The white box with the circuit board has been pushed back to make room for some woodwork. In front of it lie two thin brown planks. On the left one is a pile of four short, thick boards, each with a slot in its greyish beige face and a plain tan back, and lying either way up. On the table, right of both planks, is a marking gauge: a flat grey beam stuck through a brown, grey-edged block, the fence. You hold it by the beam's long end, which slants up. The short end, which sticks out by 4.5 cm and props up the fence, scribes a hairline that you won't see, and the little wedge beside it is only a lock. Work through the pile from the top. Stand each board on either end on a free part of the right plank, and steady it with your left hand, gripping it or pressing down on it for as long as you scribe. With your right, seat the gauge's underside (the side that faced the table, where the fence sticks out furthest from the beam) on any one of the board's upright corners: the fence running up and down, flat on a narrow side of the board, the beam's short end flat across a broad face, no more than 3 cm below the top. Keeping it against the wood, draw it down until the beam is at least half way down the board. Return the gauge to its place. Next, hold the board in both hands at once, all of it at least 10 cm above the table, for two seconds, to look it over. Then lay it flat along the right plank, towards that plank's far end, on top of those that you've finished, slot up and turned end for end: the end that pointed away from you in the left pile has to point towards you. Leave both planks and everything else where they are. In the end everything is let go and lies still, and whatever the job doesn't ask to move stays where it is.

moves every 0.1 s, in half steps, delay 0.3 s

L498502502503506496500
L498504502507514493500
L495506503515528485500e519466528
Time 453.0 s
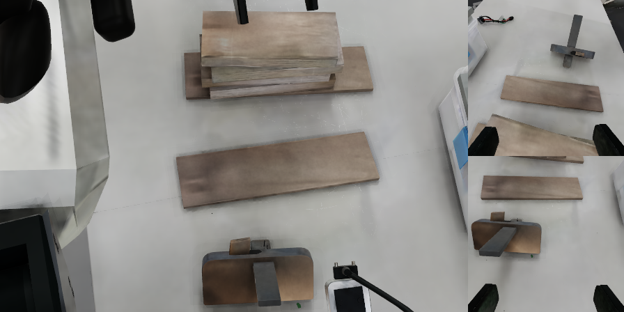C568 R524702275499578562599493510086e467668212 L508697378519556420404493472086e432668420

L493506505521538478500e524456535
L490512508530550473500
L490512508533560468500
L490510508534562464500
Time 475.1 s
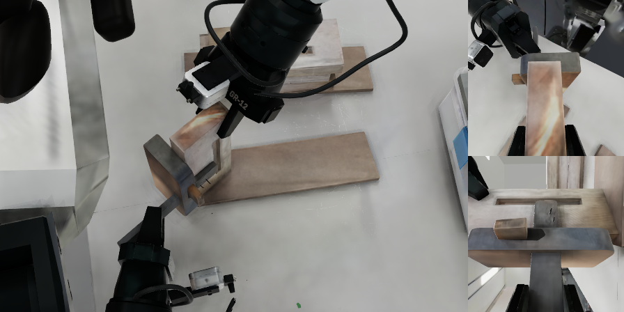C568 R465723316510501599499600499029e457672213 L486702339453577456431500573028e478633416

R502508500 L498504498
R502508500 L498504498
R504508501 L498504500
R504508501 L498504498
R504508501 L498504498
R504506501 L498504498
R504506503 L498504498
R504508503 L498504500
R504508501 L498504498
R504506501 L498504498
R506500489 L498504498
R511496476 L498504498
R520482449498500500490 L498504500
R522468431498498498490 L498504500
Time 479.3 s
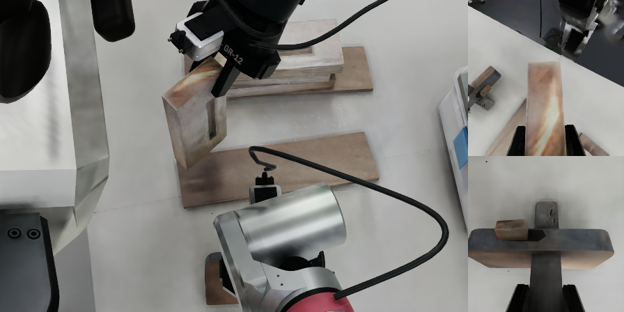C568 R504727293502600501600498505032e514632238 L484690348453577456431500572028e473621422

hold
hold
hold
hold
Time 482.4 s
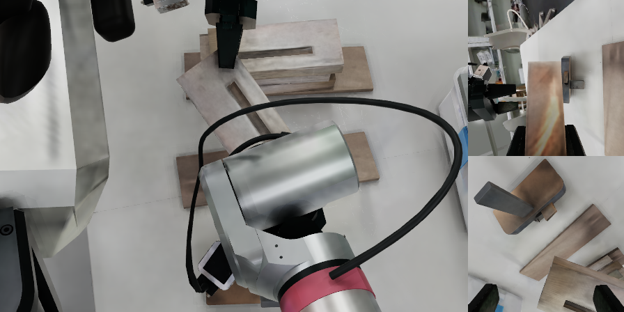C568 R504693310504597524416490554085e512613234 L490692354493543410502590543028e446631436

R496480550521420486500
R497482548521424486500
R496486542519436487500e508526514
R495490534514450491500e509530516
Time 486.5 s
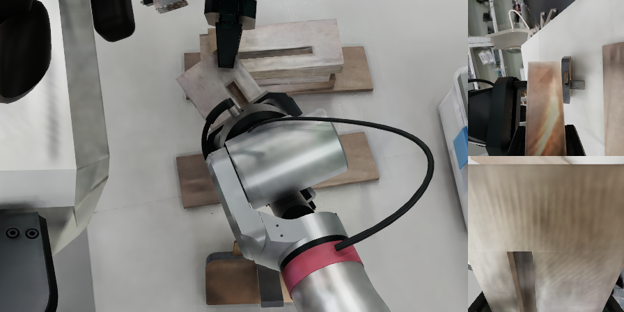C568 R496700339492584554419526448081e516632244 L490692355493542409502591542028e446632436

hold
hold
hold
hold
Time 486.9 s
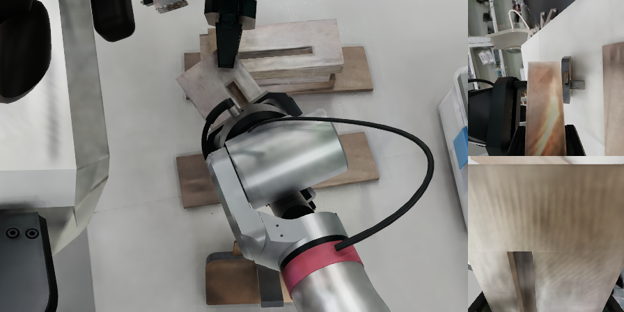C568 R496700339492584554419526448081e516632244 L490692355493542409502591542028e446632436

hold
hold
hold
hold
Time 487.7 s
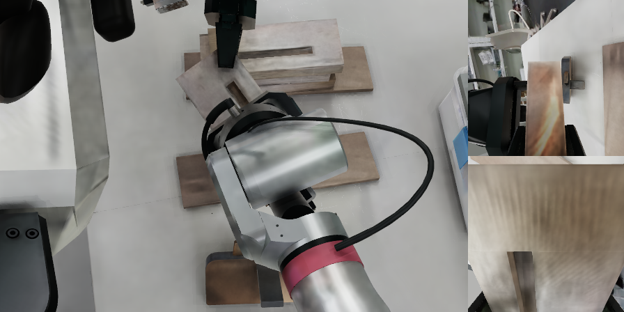C568 R496700339492584554419526448081e516632244 L490692355493542409502591542028e446632436

hold
L500500500500500500526
L500500500500500500526
L502500500500500500519
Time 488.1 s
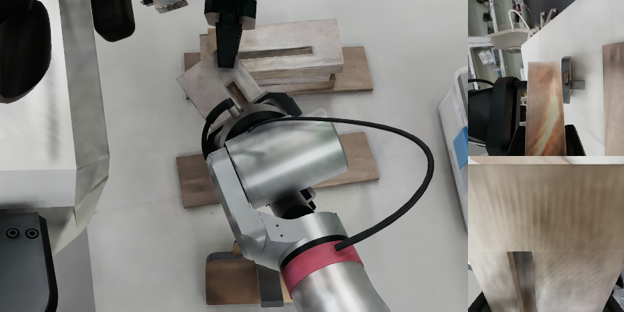C568 R496700339492584554419526448081e516632244 L490692355493542409502591542028e446632436

hold
L502502502
L502502502
hold
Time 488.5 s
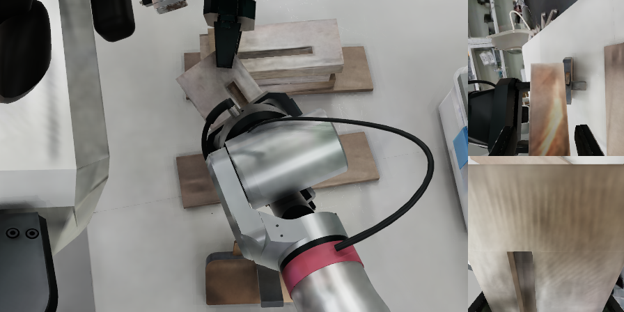C568 R496700339492584554419526448081e516632244 L490692354492541409502591541052e446632436

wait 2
L501494515
L503488529
R504502501500508502490 L508484553504498499500
R508506502497516504490 L509482567508496500500
R511512504497534507490 L517506571525492499533
R517518505496548509490 L522528567540490495533
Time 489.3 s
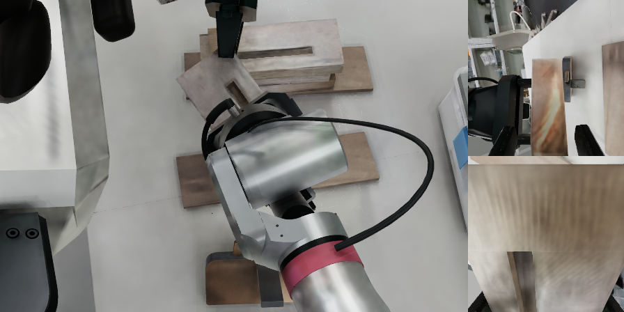C568 R497701339492584554418525449081e516632244 L491690358492542409503591542052e445630436

R519522506493554513490 L533548572556488493520
R521522506493560515490 L538562579569486493500
R525524507493564515490 L537568562573486492500
R523526507491564515490 L527568540567488493500
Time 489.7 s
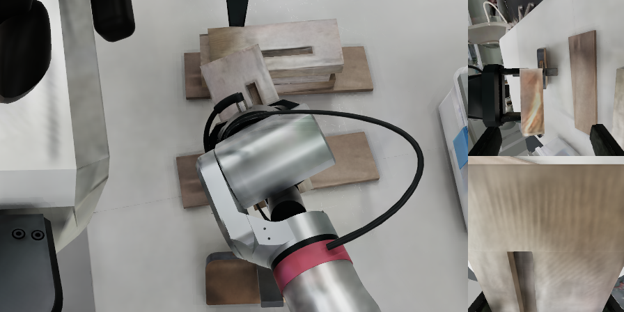C568 R500704340502585552405519474081e515637246 L495694373499561421501579561082e443622437

R513514505495534507490 L519540516540494492500
R513512507497534507490 L511540494534496492500
R524522505493556513490 L509560485546492495500
R525530507493564515490 L501550474535498497500e542554484
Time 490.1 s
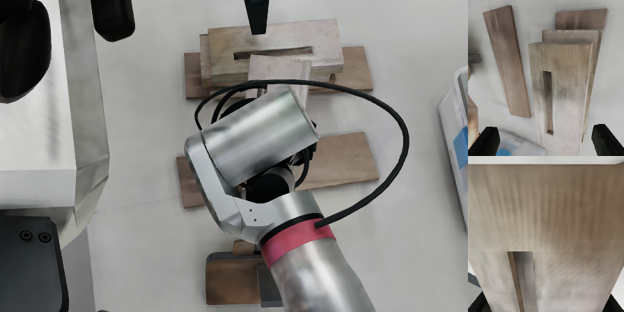C568 R505709340515589543402508516081e514645252 L501708385508591459495541591084e447619436

R527534507493564515490 L502530478521500496500e527546487
R529540506491564515490 L498516489509498498500
R529544506491564515490e494508552 L495506493
R527546505493564515490e496500552 L496502499
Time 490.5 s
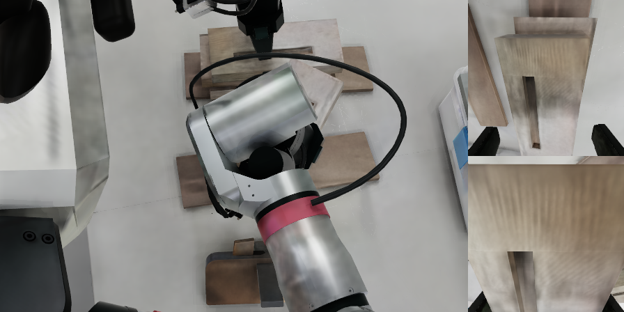C568 R510714341521593531416501554081e512650259 L503717384513598485491516598084e454625434

R531546506491562513490 L496502499
R529544506491558513490 L496502499
R525540507493554513490 L496502499
R516546503494538509490e492496539
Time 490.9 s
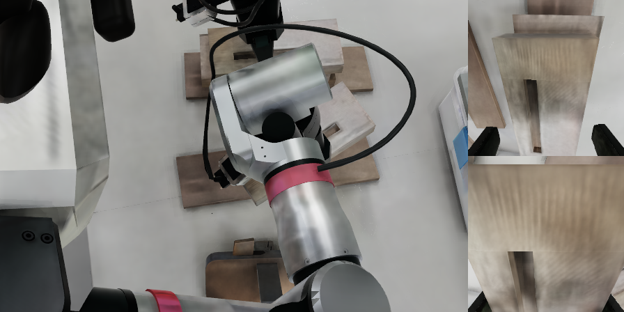C568 R517723342522596515451498587081e510654269 L503718383514598487491514599084e455627433

R510554502497524506490e494494533
R508548500498510502490
R502540498
R498522500
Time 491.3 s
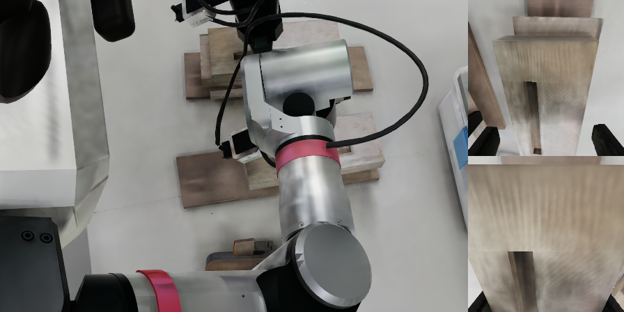C568 R521733343517598504482499598081e507656278 L503719383514598487491514599084e455627433

R498508500
hold
hold
hold
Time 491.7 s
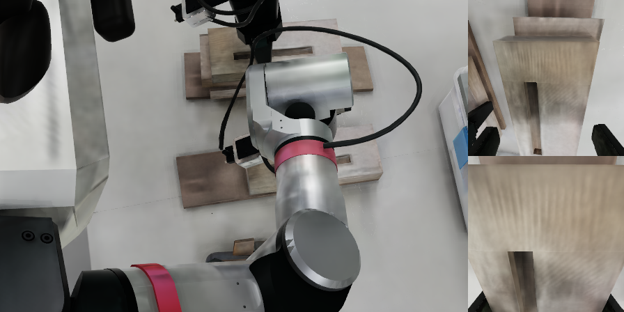C568 R522740343517599503486500599081e506657280 L503719383514598487491514599084e455627433

hold
R498504500 L502508500
R498508498 L504516503502498502500
R500506498 L502514502
R500506500 L502512500
R498510502500498498490e502490509 L504516501
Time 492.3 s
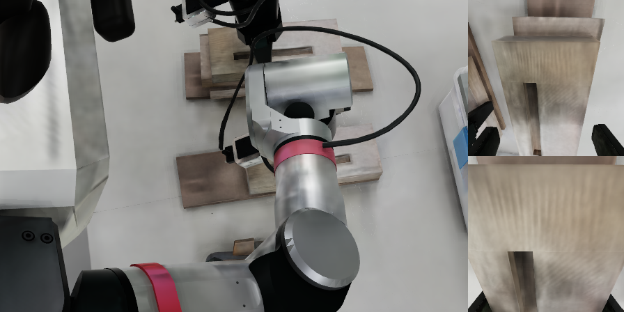C568 R522740343517599503485500599081e506657281 L503720383514598487491514599084e455628433

R498508500500498498514e505488507 L505516495
R502500498498500500505 L506516489
L504510491
R500496498 L503512496502500500500
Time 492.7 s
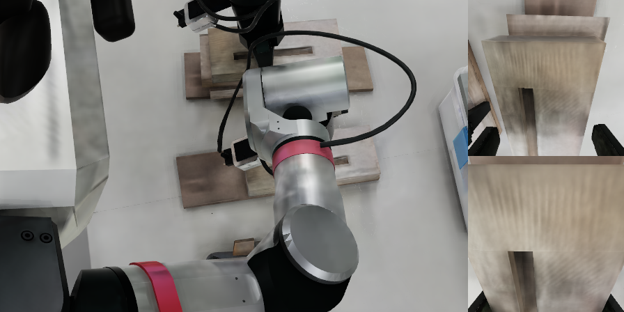C568 R521742343517598503485500599082e506657281 L503722383513598488490513599084e456630432

R498492500 L502516498504500501500
R500486500 L502518500510500500500
R502482498 L503516505516500501500
R502482498e513476498 L504514503516500503500
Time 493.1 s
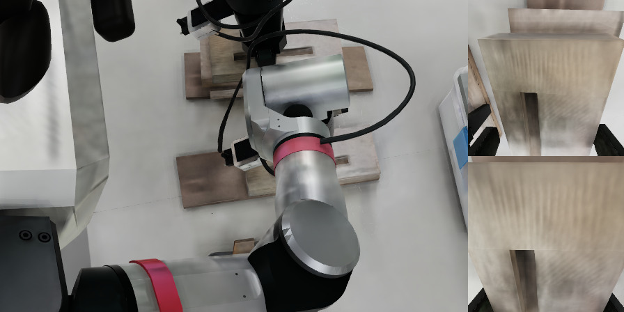C568 R521742343517598502484500599085e506656282 L504725381513598489490513599085e458633431

R502482498e514474501 L508510502516500501500
R505482497 L506506501510500500483
R503484496 L504500499502500500483
R500486498 L504498503500500500488
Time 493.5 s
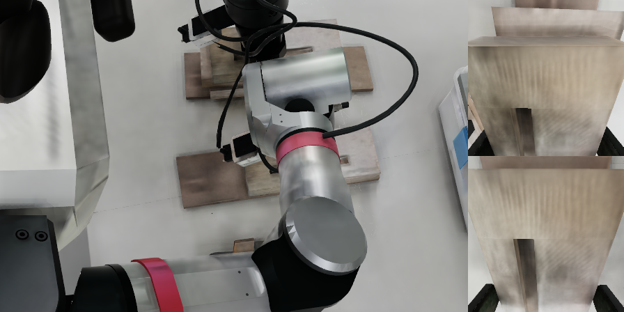C568 R521738343517599503485500599085e508653282 L504728382512599499489502599085e461636428

R500486498 L504500503500500498488
R502492498 L504500501502500498488
R502498498e504488501
Re504490501
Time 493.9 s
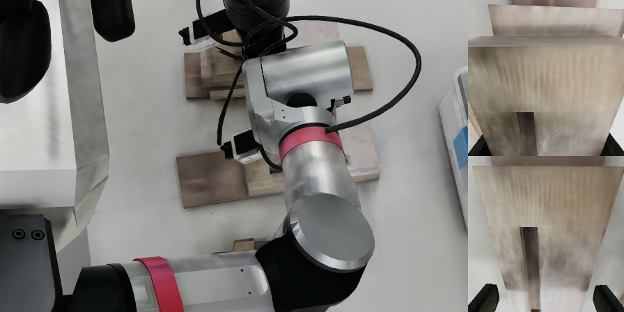C568 R521735343517598502484500599085e509651281 L504729382512599501489500599081e462637427

R503498496
R503500496
hold
hold
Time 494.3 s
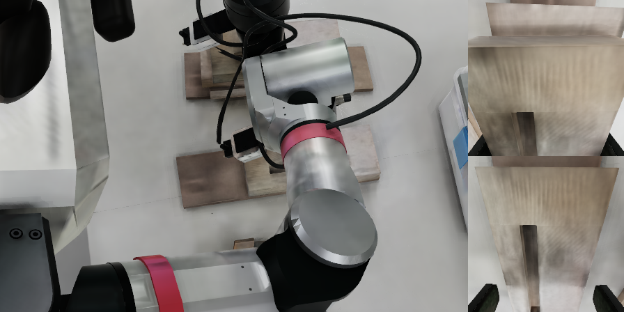C568 R521735343517598503484500599085e509649282 L505729382512599502489499599081e463637427

hold
R500486500 L502484500
R500470500 L502470500
R497456493502508500500 L503446496496498501490
R495454485502516500500 L503432494494494501490
R488456465504534503500 L501442486483484503490
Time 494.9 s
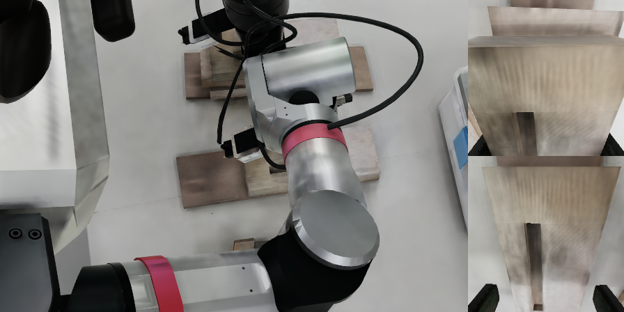C568 R521733343517599502485501599085e510649281 L504727382511599502489499599081e462636428

R483460452505548505500e522460461 L494456476474476507490
R478460437505560505500e524454452 L490464469465466512490
R478452426503568505500 L485466464456460516490
R474452424505572507500 L482466466456456516490
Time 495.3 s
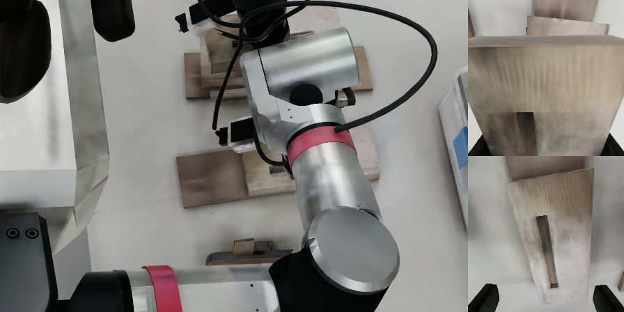C568 R519724337516599501506498600085e513644275 L503716380508599494481508598081e460629430

R474452426507574507500 L484466468456456516490
R470454423505574507500e506456428 L483468464456458516490
R472454423505572507500e502446427 L482468466456456516490
R475468420505570505500 L478472465456456516490
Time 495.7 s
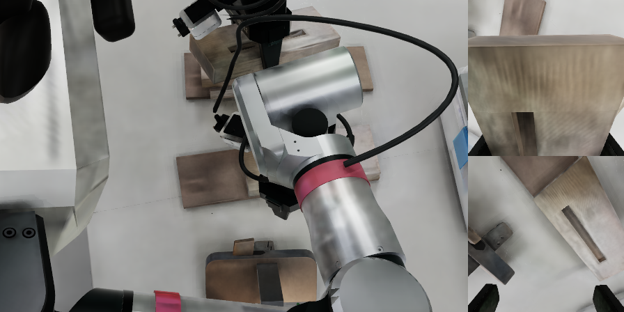C568 R514714322511599497556496583085e517637262 L500709372503593464451533581081e453625434

R472486415507572505500 L476478465456458518490
R471504421505560507500 L472486466456458518490e451512509
R475514432503550505500e480478433 L470492466456456518490
R481512453504534503500e486474458 L462500466455456520490
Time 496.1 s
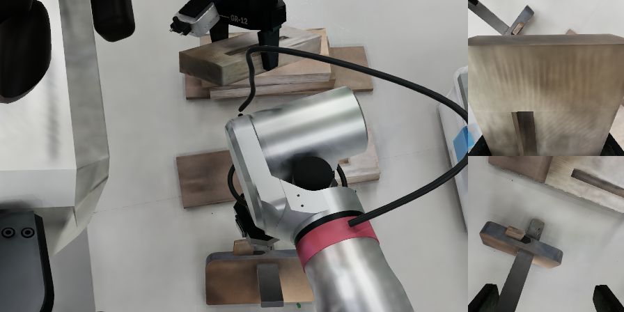C568 R508707305504600498592497540085e516630246 L496703364509577437425547547081e444623437

R490506467502520502500 L460504466455458520490
R496502487500510502500 L460504466453458519490
R497502495 L462504466453456519490
L462504466453454519490
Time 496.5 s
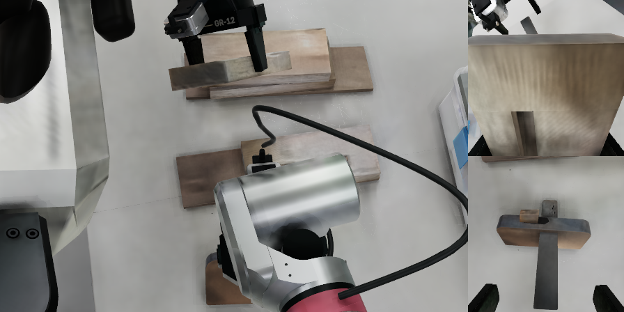C568 R504709293500600500600500508085e513627233 L491701356524555420411546505081e433628438

Re503482507 L462502464453456519490
Re505480507 L468504463454458518490
L473504460454458516490
L490514457465466514490
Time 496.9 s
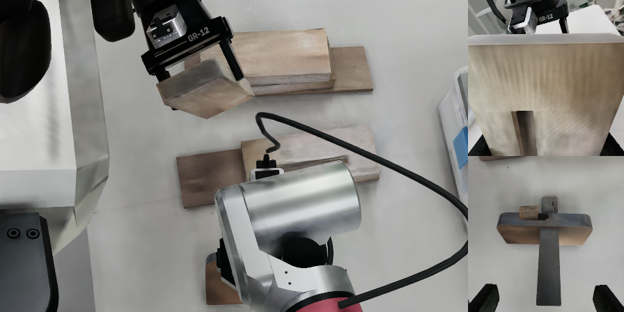C568 R503709292500600499600500505085e512626232 L484701350544532416411529464081e415642433

L503518454473476511490
L514534460483484505490
L518548469489490502490e493558440
Re503482507 L518542483494496501490
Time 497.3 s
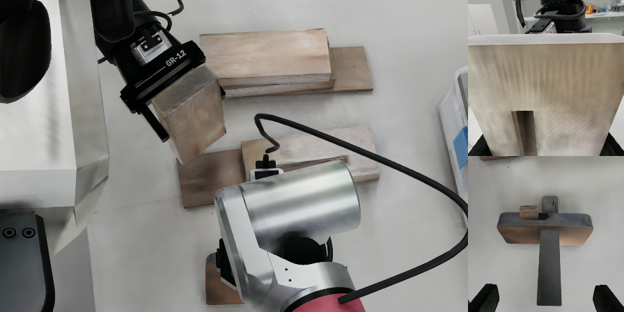C568 R503709292500600499600500506085e512624233 L480704341563516424422506437081e397657420

Re503482507 L513530494
L507514497
L503500496
L503494496
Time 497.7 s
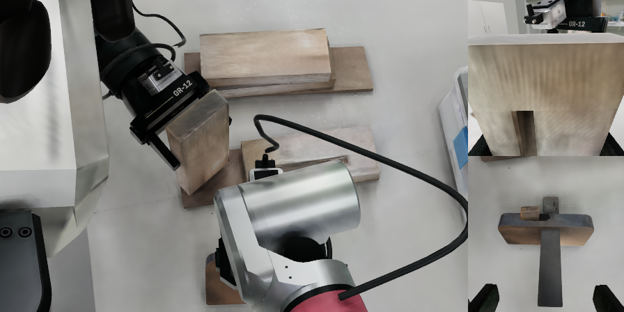C568 R503709292500600499600500506085e513623234 L482713337567513427427499432081e395667410

L502494498
L502494498
L502496498
L502496498
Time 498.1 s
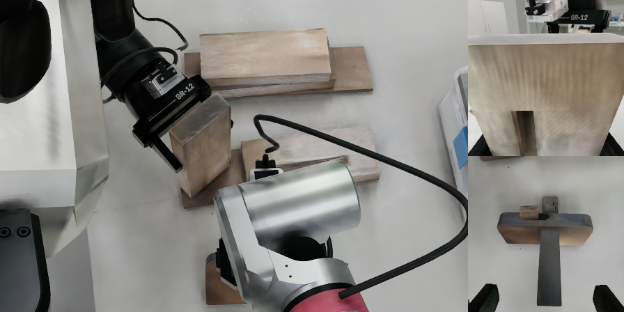C568 R503709292500600499600500506085e513622234 L483715337567513427427499432081e396668409

hold
hold
R502510500500500498479 L500502498
R504520499500500498479 L500506498500498498490
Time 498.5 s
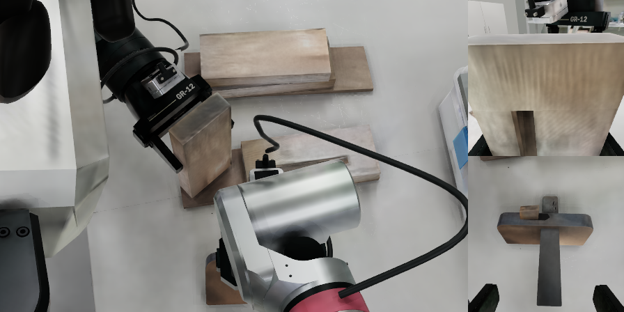C568 R503709292500600499600500506085e513622234 L483714336567512427427499432081e396668409

R505538497500502500474 L500512500
R506552499500502500484 L498512500
R500556498500502500492 L498508502502500500514
R498554498 L500502502502500500505
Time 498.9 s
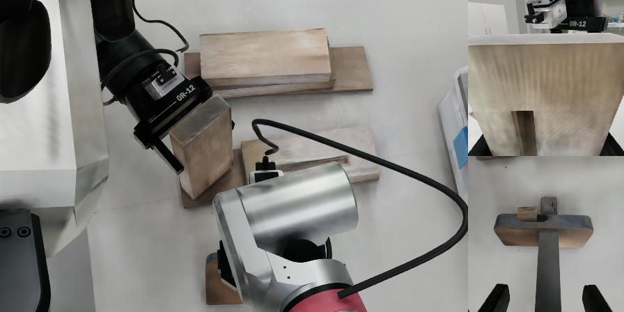C568 R504712292501600500600499506062e513624234 L483715336568511427427500432081e396669408

R498544498
R500532498 L500504502
R500516498500500500463 L500506502
R500506498500500500463 L500504502
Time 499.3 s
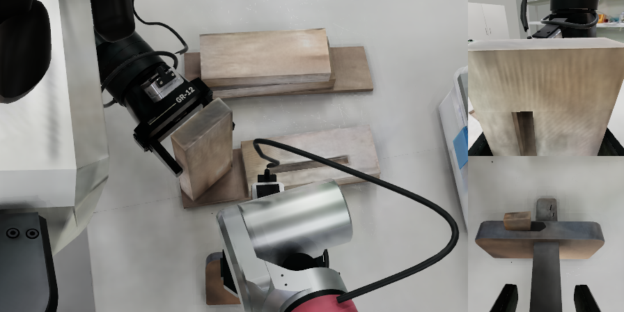C568 R504722292501600500600499505050e513630236 L483716336568511428427500432084e396669407

R502502498500500500477
R500500498500500500485
R500500498500500500485
R500500498500500500485
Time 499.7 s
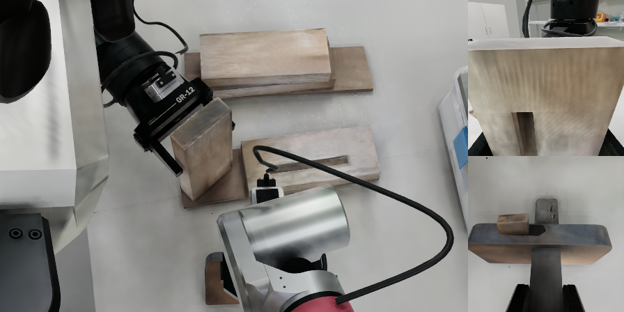C568 R504725292501600500600499505029e513632236 L483716336568512428427500432084e396669408

R500500500
R500500500
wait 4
R500484500 L498486500
R500468500 L498470500
R502442502504502501490 L500440500
R500426502506504503490 L500418500
R489434502514514511490 L498402500
R477446502523522519490 L498400500
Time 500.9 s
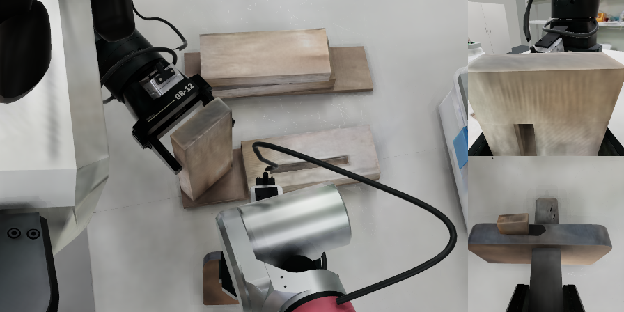C568 R503721292500600500600500504029e513629235 L483712336568512428427500432084e395667410

R462462495531532528490 L498410500
R456472496536540534490 L498422500500504500500
R453476493538544536490 L502450500506514499500
R452474495538542536490e423488422 L504474501513524498500
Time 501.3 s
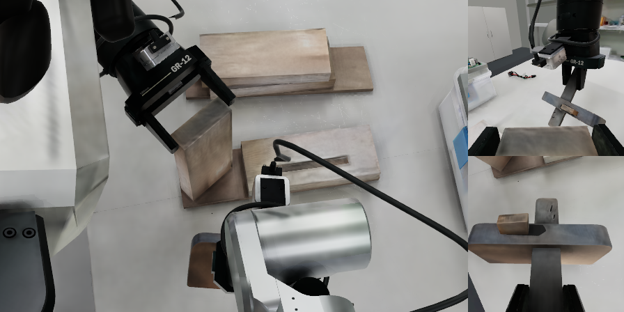C568 R499709292489599513599512493029e508621225 L483693336568512428427501431084e395658417

R453476493538542536490 L512488502523540496500
R456478496538544536490 L512494502529550497500
R460482498535544537490 L516496511534560494500
R463486501535544537490 L515494515536566495500
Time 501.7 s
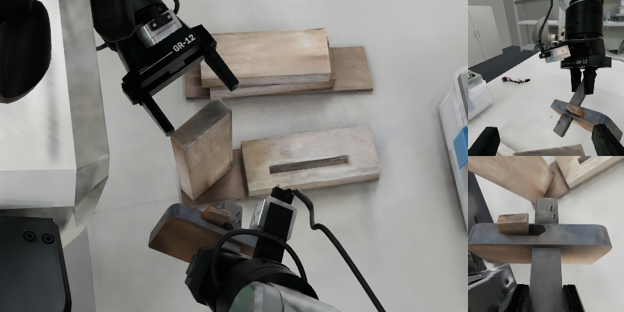C568 R489703291473585546587542473029e494618209 L484684336558518421419504442084e405648428

R471490504537544538490 L522492521540568494500
R474494509539546540490 L524490521542574492500e615436486
R475496513541548543490 L528498526547576491479e609470474
R474498517542548545490 L532504525543572490480
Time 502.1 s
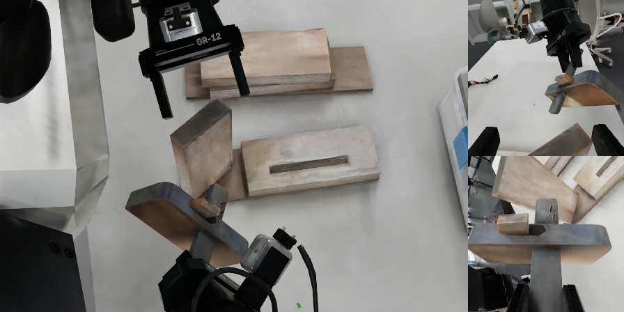C568 R480699292471560575563571467029e483618201 L485684337523535409403512480084e435630437

R476500518541546543490 L525512519536568495488
R476498518539542540490 L525518517533564496500
R477498522534538535490 L520518514529554497500
R477498524531534530490 L516514511525546497500
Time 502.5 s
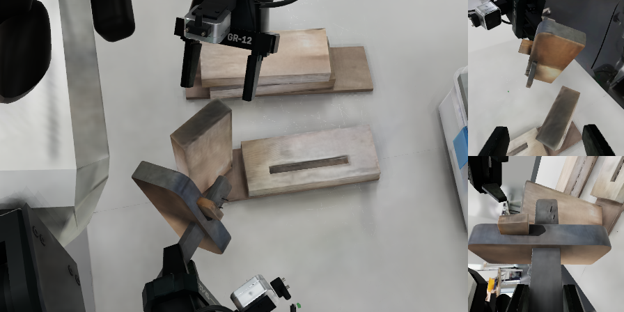C568 R475698295486529595530592477029e475629197 L488686343479561424407512535066e456624432

R472496537521522520490 L511510506516534499500
R468498551512512511490 L508506502510522500500
R472494548507504505490 L502504502504510499500
R478494539
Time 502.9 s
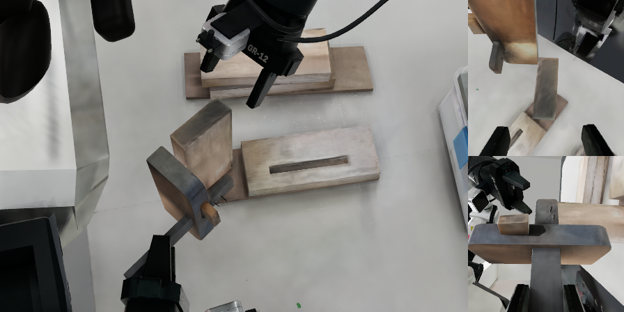C568 R470698300507505600504600495029e465644197 L492689346456575450426502568065e473626422

R490496520e481516504 Le505486497
R498496508e485508501 Le505486497
R504498503
hold
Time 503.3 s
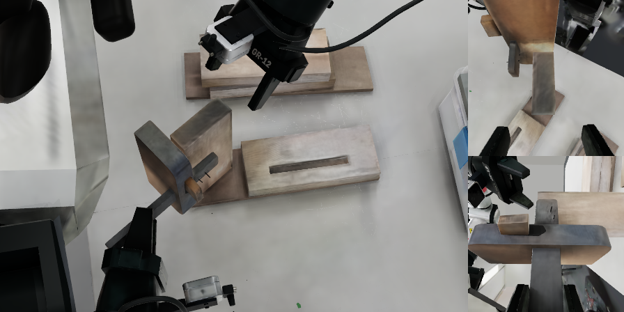C568 R465698308510502599500600498029e460652199 L492690347454576455431501572065e476626419

hold
hold
hold
hold
hold
